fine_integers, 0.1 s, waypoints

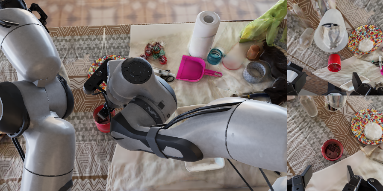R 395 134 245, 21 26 -94, 79 -61 1, 70. L 614 381 324, -31 -35 -88, 73 -68 1, 88. Camera -16 44 1112, 45 -2 -89, -5 -100 0
39517,13389,24469,-26627,-13055,-4639,6974,61406,38078,32364,26321,11375,-6502,8839

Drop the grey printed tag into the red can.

done
